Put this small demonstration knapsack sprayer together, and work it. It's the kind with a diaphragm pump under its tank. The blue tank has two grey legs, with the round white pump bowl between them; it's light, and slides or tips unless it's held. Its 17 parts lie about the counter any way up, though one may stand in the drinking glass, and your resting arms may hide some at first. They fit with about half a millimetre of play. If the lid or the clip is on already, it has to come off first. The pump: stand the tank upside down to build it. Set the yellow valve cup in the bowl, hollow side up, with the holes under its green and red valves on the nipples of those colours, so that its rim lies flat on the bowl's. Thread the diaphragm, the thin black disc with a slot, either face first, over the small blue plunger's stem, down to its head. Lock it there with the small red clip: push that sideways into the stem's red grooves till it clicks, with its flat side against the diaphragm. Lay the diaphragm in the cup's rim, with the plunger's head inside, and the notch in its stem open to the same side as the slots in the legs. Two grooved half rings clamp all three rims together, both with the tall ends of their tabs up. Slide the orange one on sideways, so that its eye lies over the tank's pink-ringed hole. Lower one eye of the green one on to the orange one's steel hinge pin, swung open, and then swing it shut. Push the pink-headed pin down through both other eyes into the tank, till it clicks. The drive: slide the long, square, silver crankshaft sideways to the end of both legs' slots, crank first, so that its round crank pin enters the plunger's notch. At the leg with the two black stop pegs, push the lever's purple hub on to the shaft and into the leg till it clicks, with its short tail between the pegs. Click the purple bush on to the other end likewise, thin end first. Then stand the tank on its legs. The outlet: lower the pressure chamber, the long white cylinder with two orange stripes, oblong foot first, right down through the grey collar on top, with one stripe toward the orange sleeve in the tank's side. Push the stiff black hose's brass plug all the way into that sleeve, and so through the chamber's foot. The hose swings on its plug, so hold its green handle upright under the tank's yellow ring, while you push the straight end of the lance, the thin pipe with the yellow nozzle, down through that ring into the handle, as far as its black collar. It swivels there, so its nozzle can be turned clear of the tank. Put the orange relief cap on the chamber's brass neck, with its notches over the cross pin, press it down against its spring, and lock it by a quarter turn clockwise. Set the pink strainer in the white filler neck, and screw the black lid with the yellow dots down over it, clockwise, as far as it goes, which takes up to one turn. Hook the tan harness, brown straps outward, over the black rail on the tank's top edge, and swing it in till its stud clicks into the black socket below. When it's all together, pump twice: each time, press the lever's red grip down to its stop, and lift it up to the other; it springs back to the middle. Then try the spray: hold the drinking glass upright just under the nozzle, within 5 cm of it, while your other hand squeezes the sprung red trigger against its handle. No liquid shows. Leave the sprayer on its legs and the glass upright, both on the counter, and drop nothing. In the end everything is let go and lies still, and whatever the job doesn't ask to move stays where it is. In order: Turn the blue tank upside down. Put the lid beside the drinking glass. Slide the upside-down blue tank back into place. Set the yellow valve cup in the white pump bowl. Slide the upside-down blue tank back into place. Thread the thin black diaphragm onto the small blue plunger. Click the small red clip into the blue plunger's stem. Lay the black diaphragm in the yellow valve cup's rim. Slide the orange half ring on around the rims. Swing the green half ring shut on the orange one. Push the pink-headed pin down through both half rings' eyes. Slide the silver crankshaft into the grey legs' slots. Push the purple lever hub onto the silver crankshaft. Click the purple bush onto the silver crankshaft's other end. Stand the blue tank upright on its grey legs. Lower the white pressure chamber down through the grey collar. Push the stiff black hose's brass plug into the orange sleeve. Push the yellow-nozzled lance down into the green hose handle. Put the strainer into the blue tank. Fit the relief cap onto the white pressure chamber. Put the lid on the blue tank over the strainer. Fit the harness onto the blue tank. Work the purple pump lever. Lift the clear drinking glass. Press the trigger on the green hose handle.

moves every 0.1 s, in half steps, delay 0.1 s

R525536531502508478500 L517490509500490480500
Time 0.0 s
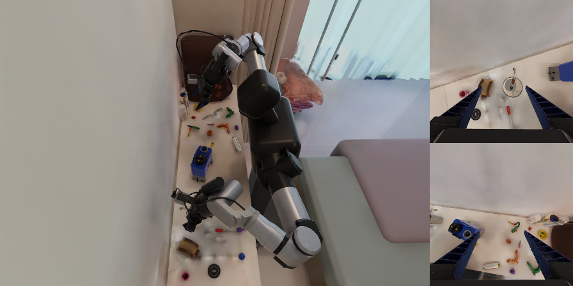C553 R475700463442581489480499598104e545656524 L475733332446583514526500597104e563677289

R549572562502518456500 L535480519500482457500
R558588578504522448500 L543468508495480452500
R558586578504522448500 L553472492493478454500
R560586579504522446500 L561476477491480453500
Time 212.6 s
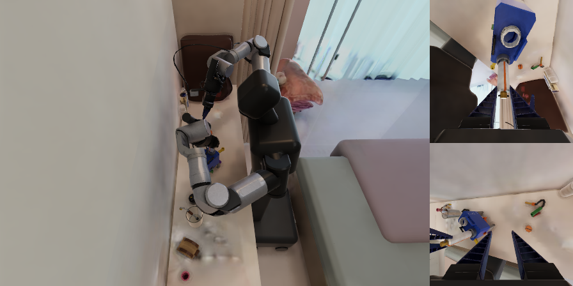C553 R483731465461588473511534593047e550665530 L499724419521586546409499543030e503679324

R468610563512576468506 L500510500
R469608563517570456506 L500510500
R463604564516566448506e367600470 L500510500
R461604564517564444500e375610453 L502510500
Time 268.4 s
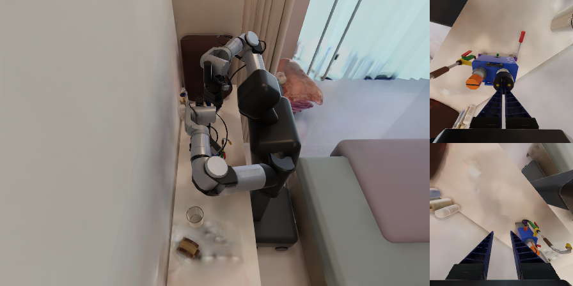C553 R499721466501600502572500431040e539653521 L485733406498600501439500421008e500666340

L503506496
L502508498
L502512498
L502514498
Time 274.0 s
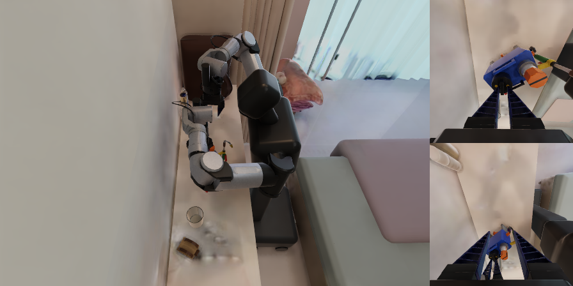C553 R500719458500600502599500513059e532651515 L486737406501600499599499514020e498668345

R509500441500402502513 L495460471503458505507
R510504437498402502509 L496484444506420509507
R511510433498400502513 L501502423506406509510
R507514430500400502509 L505510422506404509507
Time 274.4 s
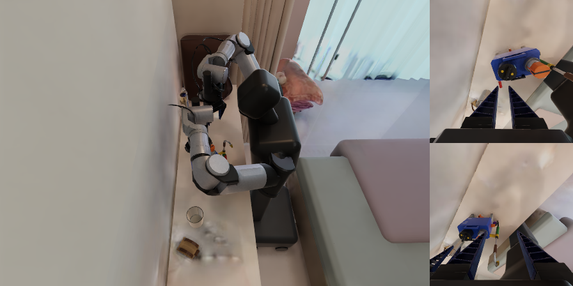C553 R502720445498600500564502577074e524649507 L485732397496600502580502560029e503664335

R505522430501402504513 L504514417509402508511
R503528429499402504509 L502516417511402506508e546514407
R501538431499400504513 L501520411515402505510e558522401
R497546430499400506509 L503522409519402506507
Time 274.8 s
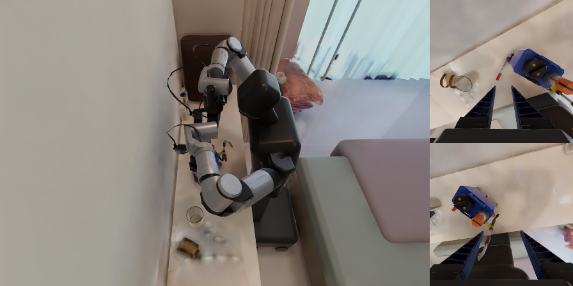C553 R502726431495600498494502600090e514650494 L485735380488599505518497598041e515664316

R493558431501400506514e458514433 L502526405523402506510
R489566433501400506510e460518431 L502528405524404505507
R491540464501444504505 L502530403526404503510
R500512492500488500500 L500532404528404503507
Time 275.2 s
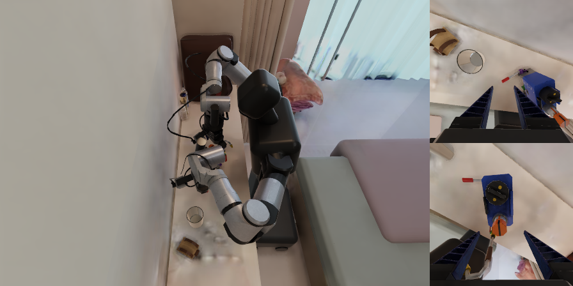C553 R501737419494600495437500577103e506653484 L484739360477597511449478583053e535666299

L500536402530404502510
L502540405533404500507
L502544405537404497510
L502548407542406496507
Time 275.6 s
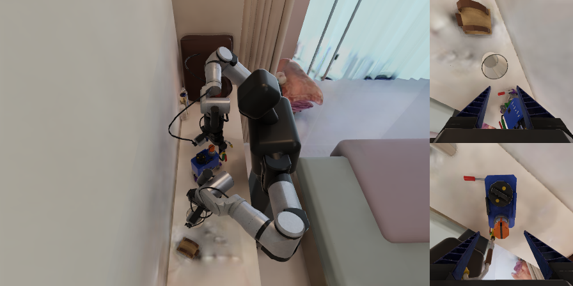C553 R501736419494600494437500577103e506653483 L483746341467593516410464523065e557666292

L498548404542408496510e569472511
L498548404544410496507e546468515
Re505490497 L497546398546410493511
Re507490495 L496546393551410491508
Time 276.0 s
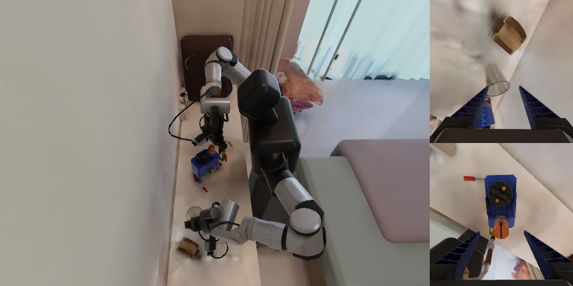C553 R501737419494600494437501577103e506653483 L482755323457588522417472451078e569663293

L489540390554412492511
L487536388556416493507
L491522429531452496500
L497508473506486499500e492498500
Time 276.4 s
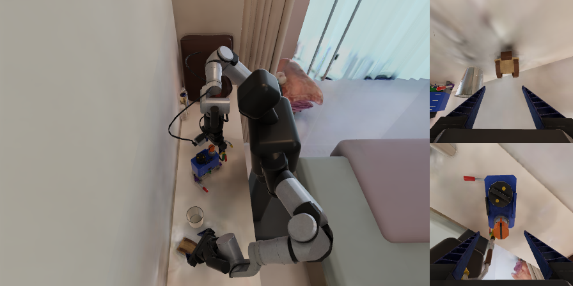C553 R501737419494600494437500577103e506652483 L480762304448581527455501411088e571666292

Le491490502
hold
hold
hold
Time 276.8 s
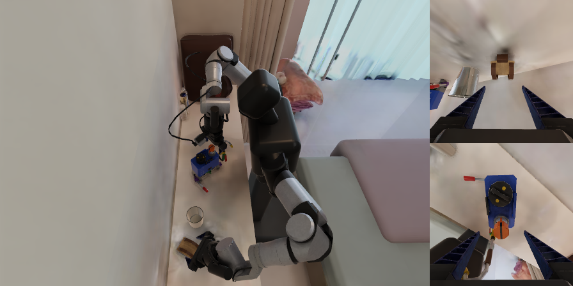C553 R501736419494600494437500577103e506652483 L480762304448581526456501410088e570666292

hold
R500522498 L490520508500500500485
R499542496502502500500 L481538513500500500485
R500562498 L477542514500500500491
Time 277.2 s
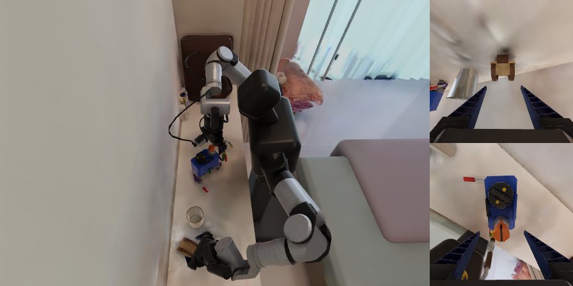C553 R500740418493600495437500578103e505653482 L478766306448581527455501411074e567667292

R498568498 L476538508
R500556500500500498481 L483524505
R500538500500500498481 L492512500e477498502
R500518500500500500489 L494504497e487494502
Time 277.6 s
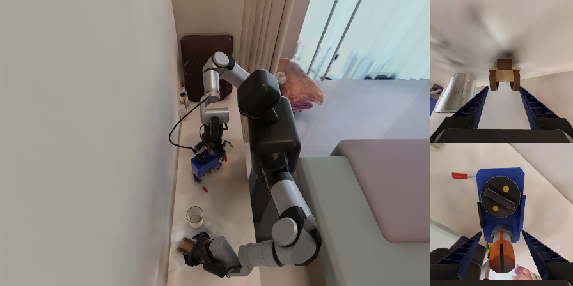C553 R500751418493600495437500578086e503657479 L474771308447581527455500411074e562669291

R502506500 L501504496
R500502500500500500460 L499500494498500500460
R500500500500500500460 L499500496498500500460
R500500500500500500460 L501500496500500500460
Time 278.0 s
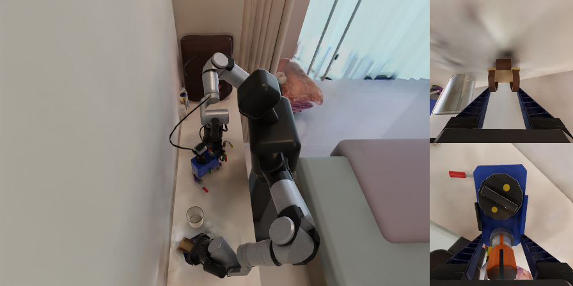C553 R500752418493600495437500578076e502658479 L474771308448581526455500411058e560669291

R500500500500500500460 L500500498500500500460
R500500500500500500460 L500500498500498500460
L500500498500500500460
hold
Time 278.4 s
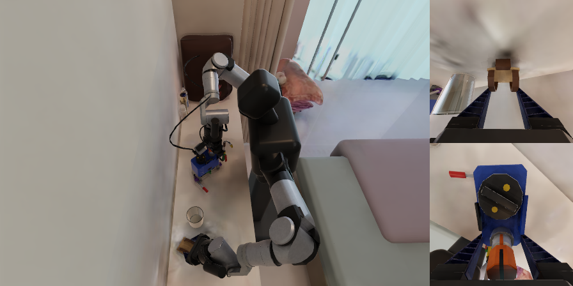C553 R500752418493600495437500578076e502658479 L474771308448581526455500411058e560669291

hold
hold
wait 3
R500498500 L502468500496504499490
R500494500500504500490 L504434503494508501490
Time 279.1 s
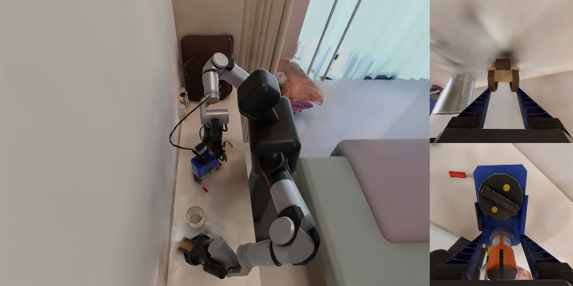C553 R500752418493600495437500578076e502658479 L475769307449582526454500411058e562667291

R500496500500512500490 L513420515479538504490
R498496500500518500490 L527426528462566505490
R496496499500522500490 L530428532454580507490
R496496497500526502490 L534430537452586507490
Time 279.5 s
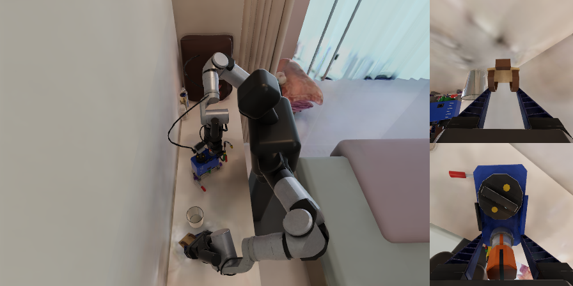C553 R500751418494600496447500585076e502657479 L480754311457587525423480439058e568661294

R496498497500526502490 L527436542453592509490e511474514
R496498497500524502490 L522442547455594510490e502480511
R494498497500526500490 L519456550457594510490
R495498495498526502490 L511462557459598512490
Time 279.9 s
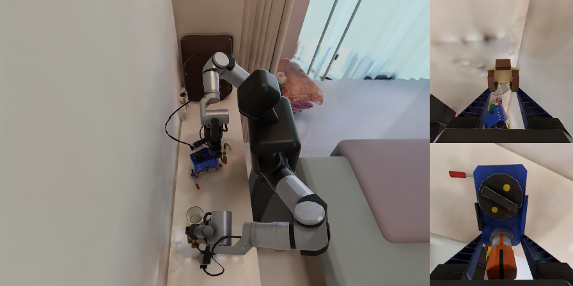C553 R500752418493600498464499593076e503656478 L486743319467592521407465510058e570658296

R493498495498522502490 L510472573464600518490
R494498497500518502490 L512478586469600523490
R494500497500510500490 L517488603475600526490
R496502497 L519494614477600526490
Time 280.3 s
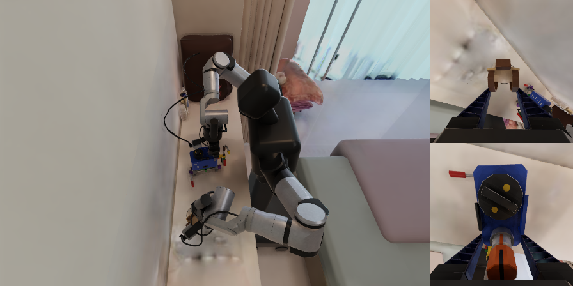C553 R500752418492600499476500597076e503656478 L488739335468592522446464576058e567660295

R496502497 L520500618480600529490e470502498
L518500618484600531490e462506497
L517508613488596532490
L513508614493596535490
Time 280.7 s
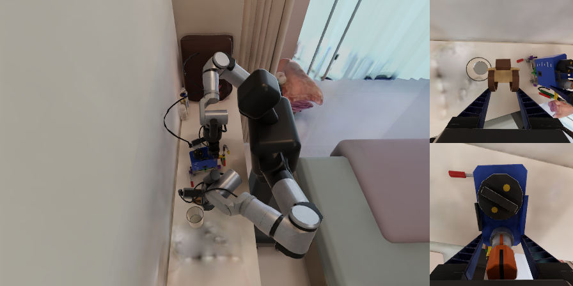C553 R499752418492600498476500597076e503656477 L491739359467588534519471594058e559662294

L509508612497594536490
L507510609501592537490
L506512607503592537490
L506514605503592537490
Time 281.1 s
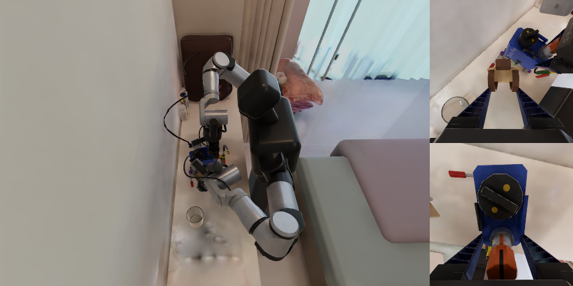C553 R499752418492600498476500597076e503656477 L492741382475580554581487557058e546671293

L499528589503566527490
L496542575503544517490e419584519
L500528541501522506490e455558510
L499506514
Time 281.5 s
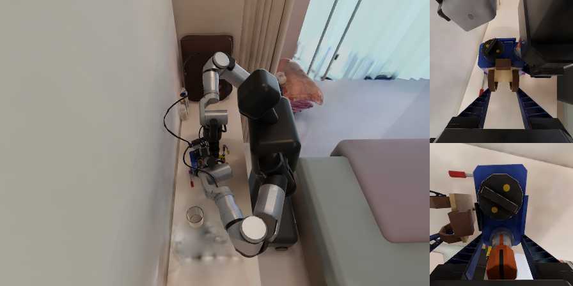C553 R499752418492600498476500597076e503656477 L492747396485577563597499524058e532681295

hold
hold
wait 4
L499506504500498500490
L498514508500496500490
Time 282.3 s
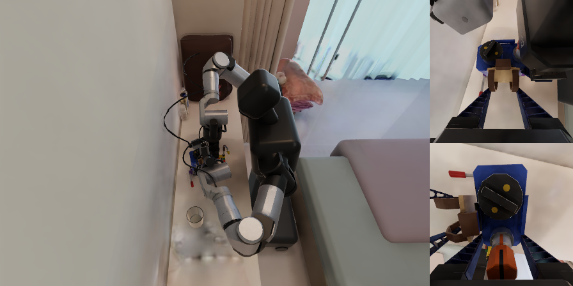C553 R499752418492600498476500597076e503656477 L491747397484576562597500525058e530684296

L505512507
L506504503
L504506501
L504512499
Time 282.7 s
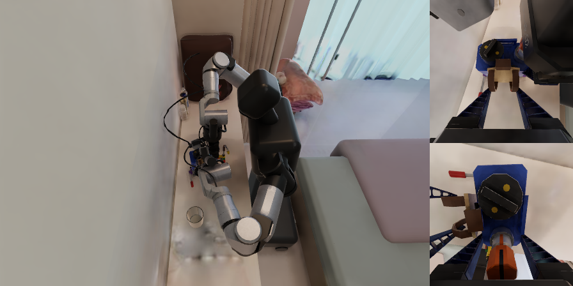C553 R499752418492600498476500597076e503656477 L491749397483576562597500526058e530685296

L505516497
L504516499
L504510499
L504506499
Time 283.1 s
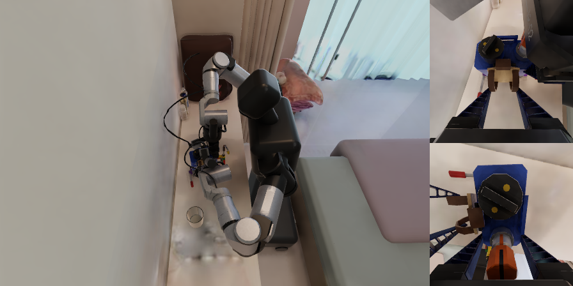C553 R499752418492600498476500597076e503656477 L491751397483576562597500526058e530685296

L504502499
L504502499
L504502499
L504502499
L504502499
L504502499
L502502498
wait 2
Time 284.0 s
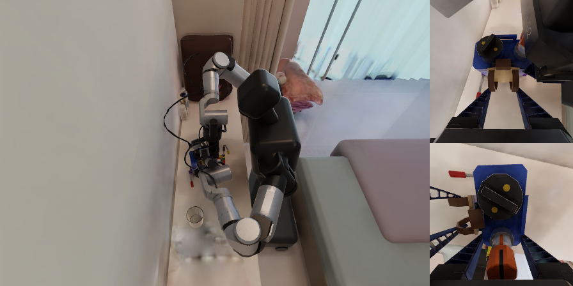C553 R499752418492600498476500597076e503656477 L492751397484576563597500526058e530686295

hold
L500504502508500502490
L499508504515500505490
L499510504518498503490
L499508504516498503490
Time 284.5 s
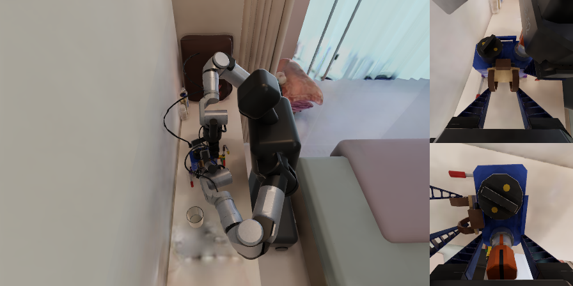C553 R499752418492600498476500597076e503656477 L492752398482570569597500526058e533686294

L499506504514500503490
L497506504514500503490
L499506504512498502490
L499504504510498502490
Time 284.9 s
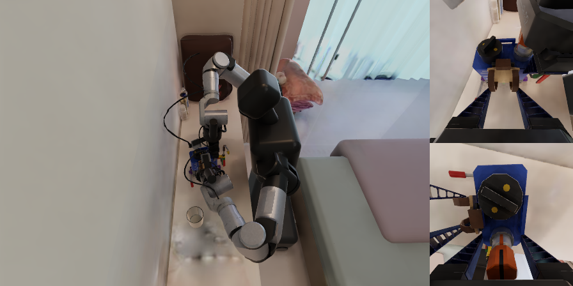C553 R499752418492600498476500597076e503656477 L491753399480563575597500526058e536687293

L499504504510500502490
L497504504510500502490
L497504504510500502490
L499504504510500502490
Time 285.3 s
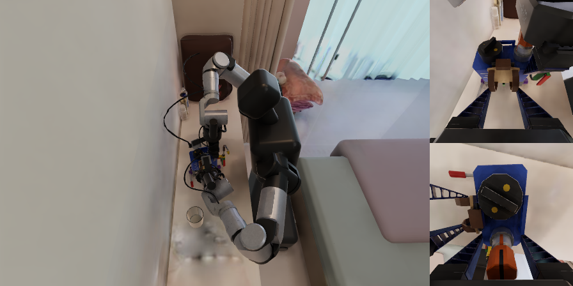C553 R499752418492600498476500597076e503656477 L491754399479557579597500525058e538688292

L500502502502498498490
L500502498494498497490
hold
hold
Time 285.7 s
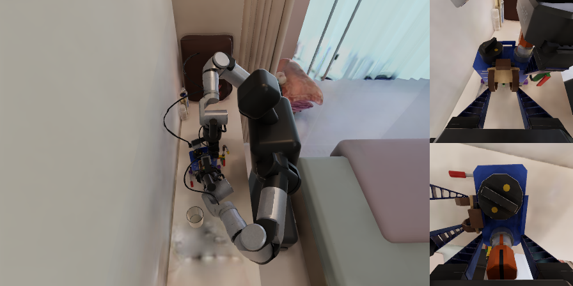C553 R499752418492600498476500597076e503656477 L491754400479557579596500526058e538688292

hold
hold
L500502500498500500514
L500502500500500500512
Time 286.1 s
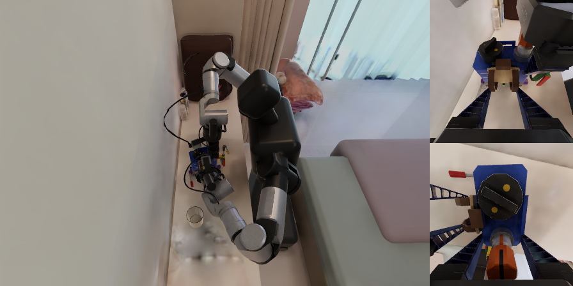C553 R499752418492600498476500597076e503656477 L491754399479558579596500526059e538688292

L500500500500500500510
L496496501
L496496501
L495494503
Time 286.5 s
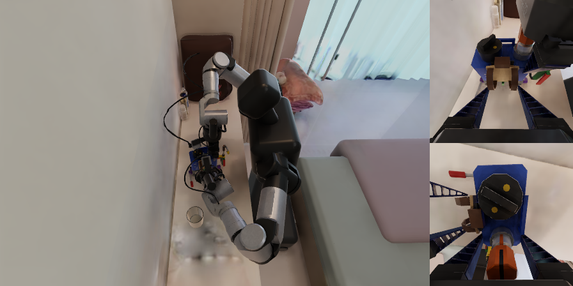C553 R499752418492600498476500597076e503656477 L492755399479559578597499526069e538688292

L495494503
L495494503
L502478480
L508462459
